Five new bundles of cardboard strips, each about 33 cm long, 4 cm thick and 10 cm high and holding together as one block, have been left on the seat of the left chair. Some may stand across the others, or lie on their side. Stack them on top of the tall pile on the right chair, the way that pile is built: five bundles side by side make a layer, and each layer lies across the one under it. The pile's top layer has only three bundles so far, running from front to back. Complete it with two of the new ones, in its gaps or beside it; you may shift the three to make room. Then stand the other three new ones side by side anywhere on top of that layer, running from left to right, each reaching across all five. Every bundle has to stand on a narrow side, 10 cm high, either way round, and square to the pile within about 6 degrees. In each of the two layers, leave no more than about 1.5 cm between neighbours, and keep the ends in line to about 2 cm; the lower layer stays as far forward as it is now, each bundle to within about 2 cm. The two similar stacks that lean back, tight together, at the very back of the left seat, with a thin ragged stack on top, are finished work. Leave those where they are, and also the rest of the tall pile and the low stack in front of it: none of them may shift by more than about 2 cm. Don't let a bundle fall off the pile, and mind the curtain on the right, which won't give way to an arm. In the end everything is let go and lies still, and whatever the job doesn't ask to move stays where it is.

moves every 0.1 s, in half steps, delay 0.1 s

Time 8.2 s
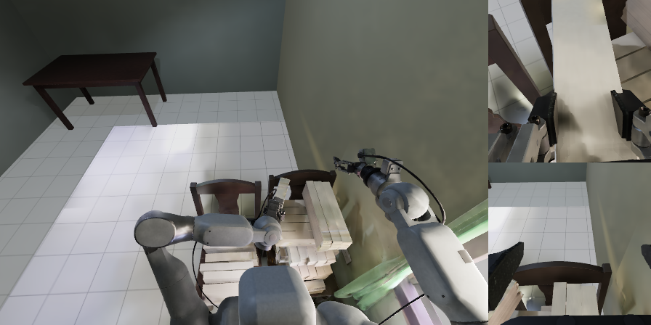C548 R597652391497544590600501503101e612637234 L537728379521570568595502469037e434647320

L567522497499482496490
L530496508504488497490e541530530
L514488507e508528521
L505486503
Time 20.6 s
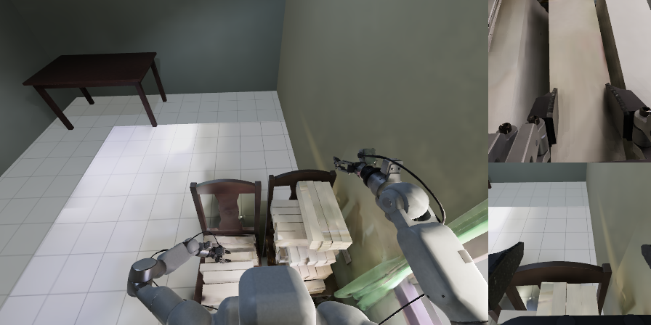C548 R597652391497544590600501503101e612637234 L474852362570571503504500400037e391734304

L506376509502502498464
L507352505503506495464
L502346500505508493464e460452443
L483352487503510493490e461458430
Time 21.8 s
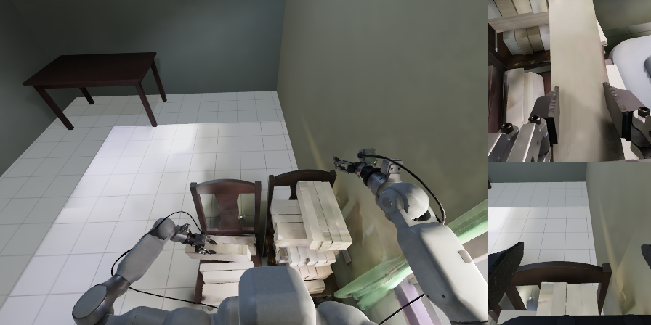C548 R597652391497544590600501503101e612637234 L462779350572569492492498400037e375709274

L551358520505494493490
L561362526505492493490
L567366529505490493490
L572370532505490493490
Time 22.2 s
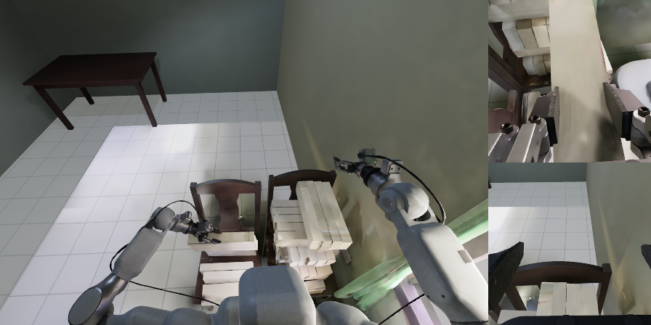C548 R597652391497544590600501503101e612637234 L471754355575566498499498400037e375707276

L572370532505490495490
L574372534505488495490e514496558
L576370533505488495490e519492563
L584378532505482495490
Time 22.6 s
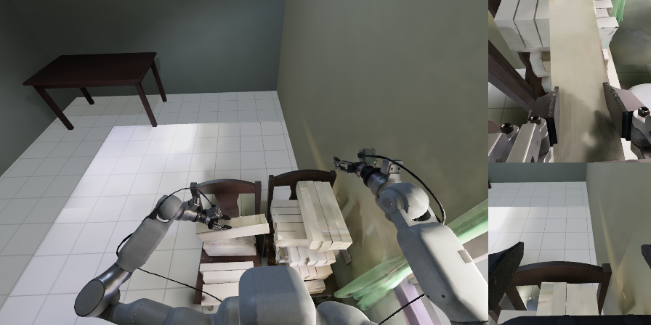C548 R597652391497544590600501503101e612637234 L485730362576565506509498400037e377703284

L589384535505476495490
L588410533504464501490
L596428538503452505490e550306486
L592460530502446508490e558338496
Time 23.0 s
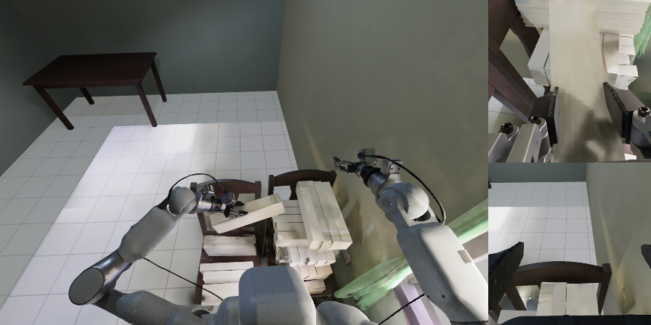C548 R597652391497544590600501503101e612637234 L503711369576562522530498405036e382683290

L584486523502446510490e566374511
L577516517500448508490e575394527
L578528511500450508490
L571536508500452508490
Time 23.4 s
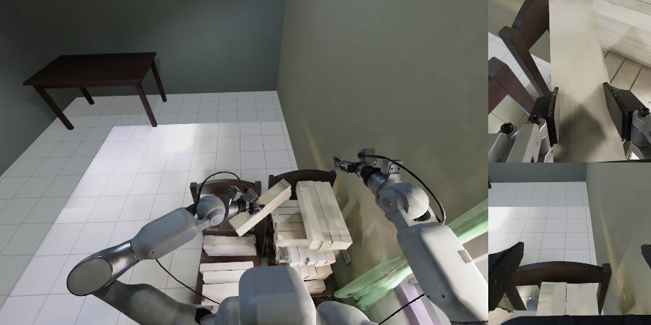C548 R597652391497544590600501503101e612637234 L519711375558566548565498424036e396657293

L569536508499452506490
L569534510499452504490
L574532511499454504490e631496610
L577530517500456502490e616570656
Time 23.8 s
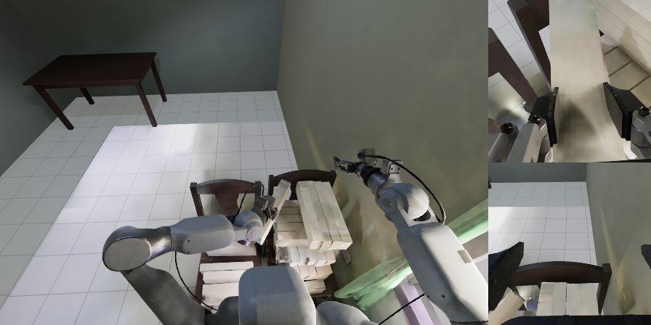C548 R597652391497544590600501503101e612637234 L531721377533570563588501453036e422642306

L590538510497458495490
L584534499497472495490
L566522501500482498490e591554565
L532504508502490498490e541544541
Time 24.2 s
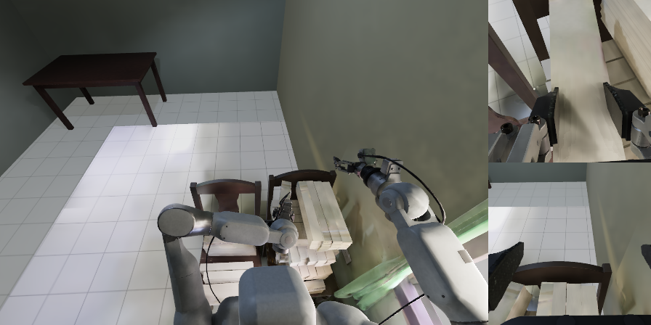C548 R597652391497544590600501503101e612637234 L544729378515571569597502477036e444652328

L521498502499498494490
L507490505
L505488505
L505488505
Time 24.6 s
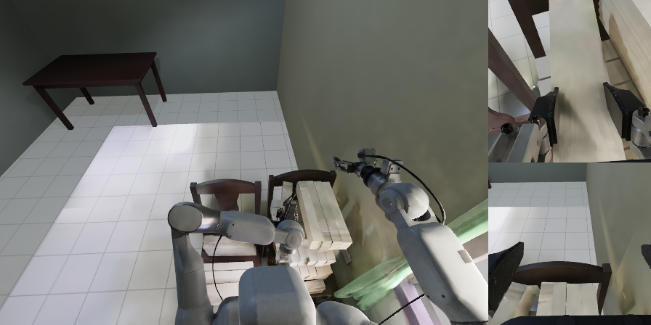C548 R597652391497544590600501503101e612637234 L547731378513572568598501480036e449657332

L505488505
L503490505
L503494504
L500496502
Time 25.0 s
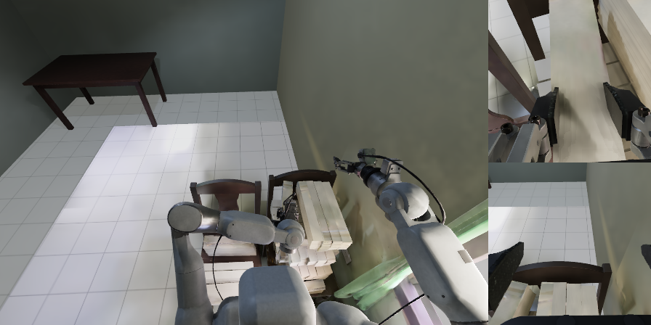C548 R597652391497544590600501503101e612637234 L547730379514571569598500480036e448657332

hold
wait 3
L500510500
L500520500
L500528498e504536522
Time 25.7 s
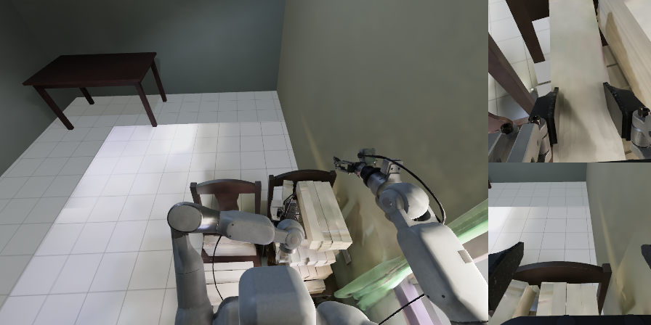C548 R597652391497544590600501503101e612637234 L547730379515570569598499480036e448657333

L499530496e505542525
L503522493498500500539
L501512494498500500539
L500512492496500503535
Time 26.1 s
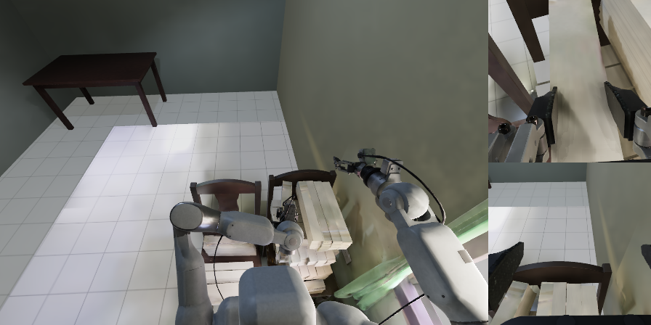C548 R597652391497544590600501503101e612637234 L547732380514569571598499481049e448662335

L498512492496500503516
L494492491496506503500e486510503
L488472492496510503500e469506498
L476464495496522503500
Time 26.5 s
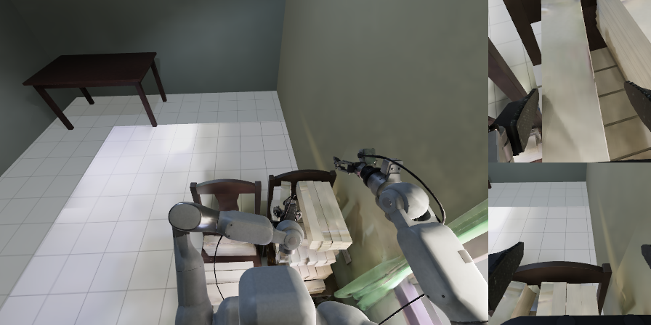C548 R597652391497544590600501503101e612637234 L547729380516569570598499478074e445662335

L470468492498536502500
L458492492500542500509
L455518489500548500509
L451538488498548502512e371586467
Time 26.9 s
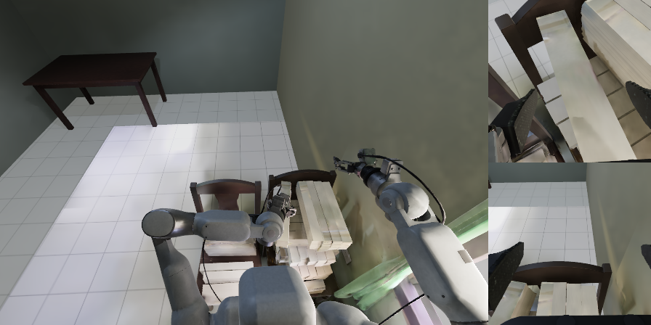C548 R597652391497544590600501503101e612637234 L542720380535567565588500453079e425666330

L451540490498548502507e383586459
L456538486496548499510
L453536489496548499507
L456538493496546499509
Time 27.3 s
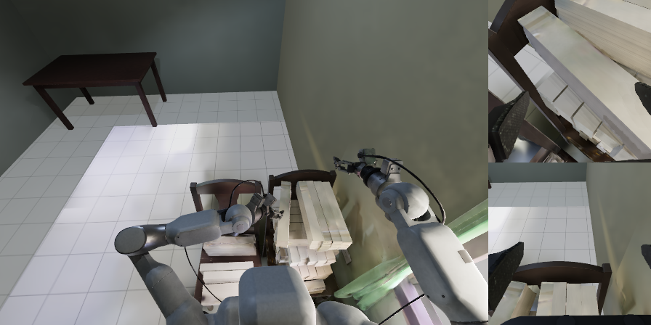C548 R597652391497544590600501503101e612637234 L534723379557565550565502424091e403680321

L458540494495546497506
L475564497496546499506
L491588498494546499500e502516508
L513614495491546498500e525512534
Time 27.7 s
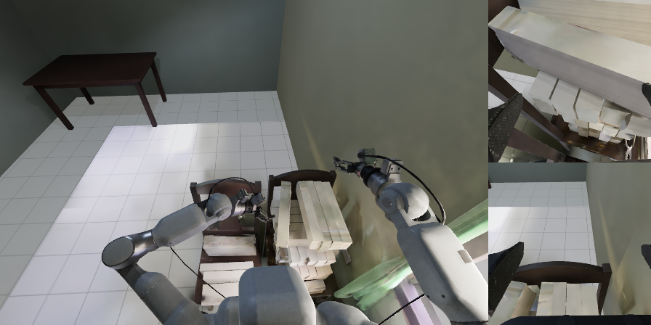C548 R597652391497544590600501503101e612637234 L529729379573562528533503406099e394687314

L524622499494546499500
L540606498492532500500
L553582499492518500500
L558550494494510501500
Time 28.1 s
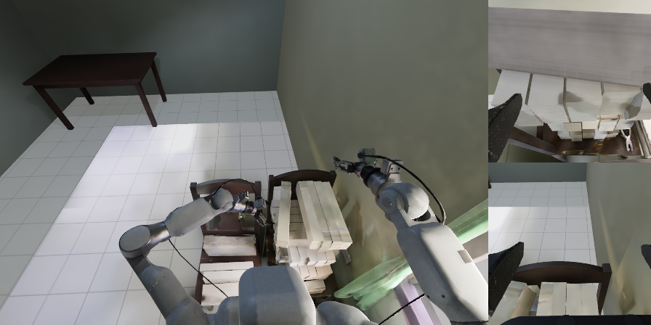C548 R597652391497544590600501503101e612637234 L536747379579561506506502400099e401690322

L554534493494504501500
L550520494
L547516490
L547514488
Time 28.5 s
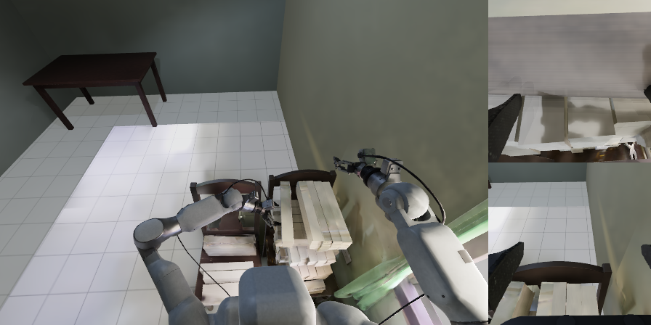C548 R597652391497544590600501503101e612637234 L546750380579561504503502400100e409691329

L547514488
L547514490
L547512488
L544512487
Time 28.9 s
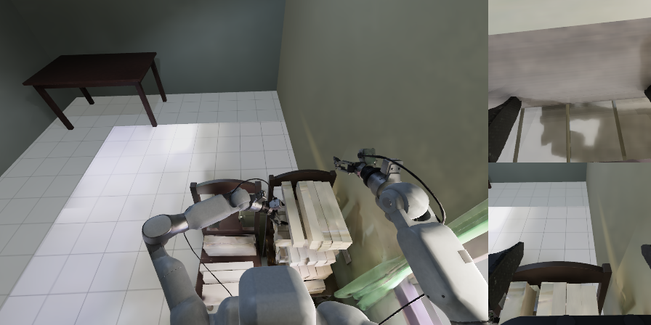C548 R597652391497544590600501503101e612637234 L554750380579561504503502400100e415692334

L540514488
L534514487
L530514488
L518514488
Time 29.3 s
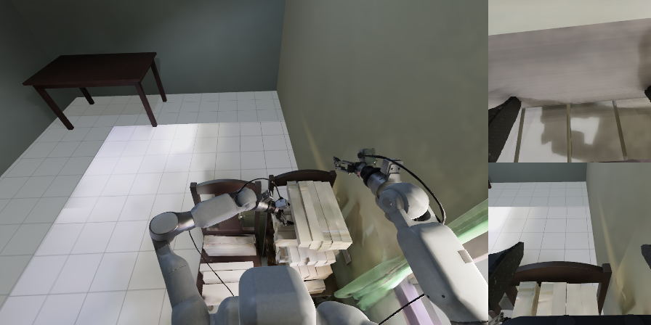C548 R597652391497544590600501503101e612637234 L561750381579561504503502400101e420692336

L509514486e509494504
L505514487e504494501
L503514487
L503514487
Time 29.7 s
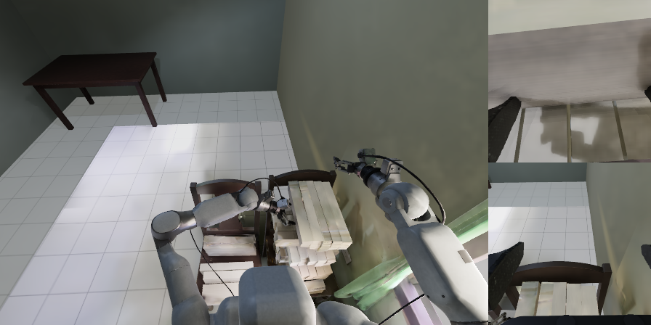C548 R597652391497544590600501503101e612637234 L562750381579561504503502400101e422691337

L503514487
L504512489
L502508491
L503506493
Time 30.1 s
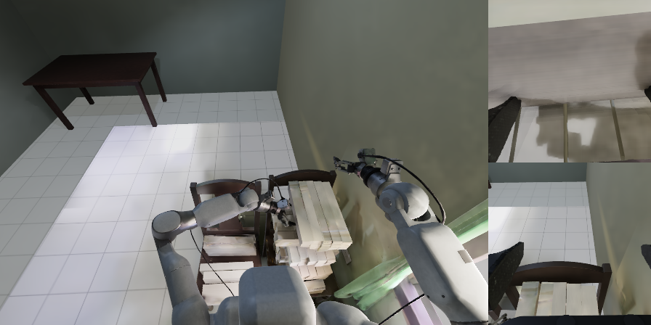C548 R597652391497544590600501503101e612637234 L563751380579561503503501400101e422691337

L501506494
L501504494
L501504496
hold
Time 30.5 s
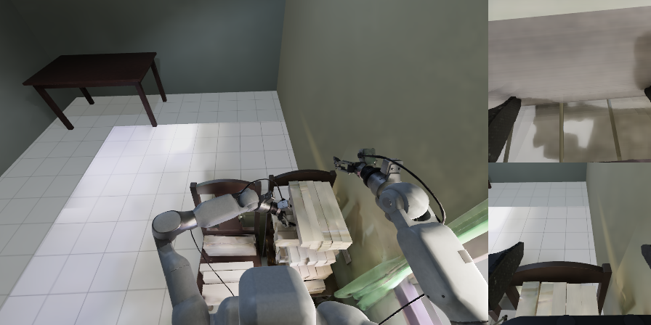C548 R597652391497544590600501503101e612637234 L563752379579561502503500400101e422691337

hold
L475496499
L453490499
L413480504502498502495
L388472501502498502495
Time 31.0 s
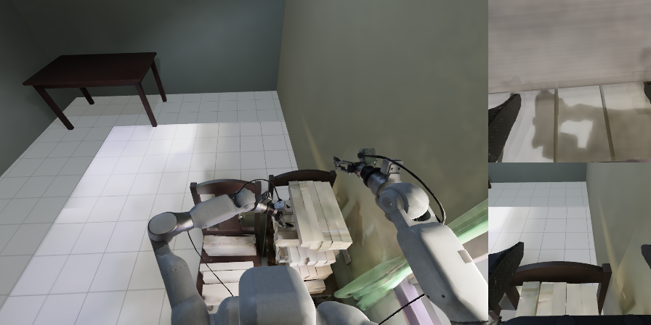C548 R597652391497544590600501503101e612637234 L557751378579562501502499400100e417690334

L371474490502498502478
L367478480502498502481
L374512471500500502474e409524417
L381544469500498502484e420542418
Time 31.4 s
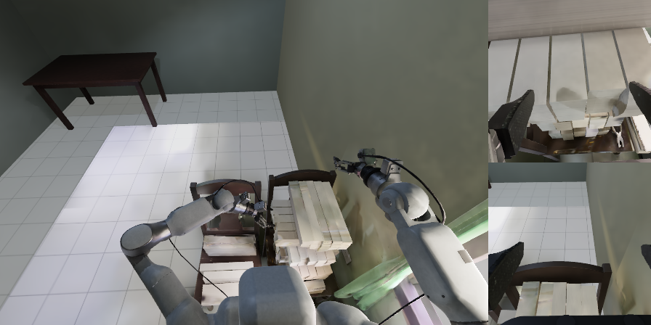C548 R597652391497544590600501503101e612637234 L531748375578563502502500400078e400689320

L397576464498498500485
L407590464500500500492
L417606464498500502494
L421614465
